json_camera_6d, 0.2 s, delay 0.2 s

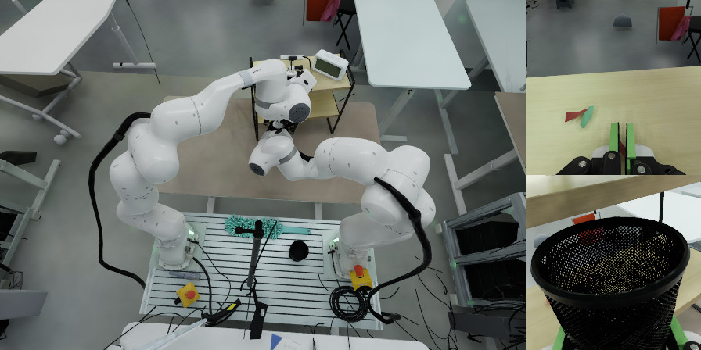R 104 -272 1127, 39 -73 56, 92 36 -17, 80. L 98 -413 1052, -5 -66 75, 100 -5 2, 5. Camera 1139, 0 -42 -91
{"right": {"position": [0.104, -0.272, 1.127], "rotation": [0.078, -0.576, -0.814, 0.917, 0.361, -0.168], "gripper": 0.080}, "left": {"position": [0.098, -0.413, 1.052], "rotation": [-0.027, -0.753, -0.658, 0.998, -0.055, 0.022], "gripper": 0.005}}

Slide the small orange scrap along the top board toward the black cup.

{"right": {"position": [0.104, -0.272, 1.127], "rotation": [0.078, -0.576, -0.813, 0.918, 0.360, -0.167], "gripper": 0.039}, "left": {"position": [0.100, -0.370, 1.031], "rotation": [-0.033, -0.852, -0.523, 0.998, -0.054, 0.024], "gripper": 0.019}}
